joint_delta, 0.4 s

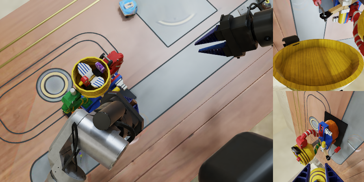R joints -9 -80 -31 -118 -112 68 8, 394 -244 273, 57 56 -60, -68 -9 -73, 24. L joints -89 59 -40 -109 97 81 -76, 386 -2 256, 24 -48 -84, 97 8 23, 16. Camera 142 183 1201, 26 -21 -94, -63 -78 0

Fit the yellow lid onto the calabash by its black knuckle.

R428441611533424471627499 L461518461356361503233484
